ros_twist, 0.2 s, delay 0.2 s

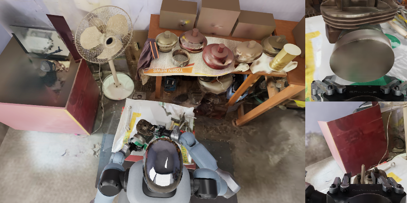R 402 60 223, 36 87 -34, 86 -45 -25, 45. L 362 141 15, 65 -45 -62, -56 -83 1, 104. Camera -87 40 1472, 50 1 -87, 5 -100 2

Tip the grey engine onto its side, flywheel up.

right_twist: {linear: {x: 0.000, y: 0.000, z: 0.000}, angular: {x: 0.00, y: 0.00, z: 0.00}}
right_gripper: {position: 0.000}
left_twist: {linear: {x: -0.004, y: 0.002, z: -0.005}, angular: {x: 0.03, y: -0.02, z: 0.01}}
left_gripper: {position: 0.080}
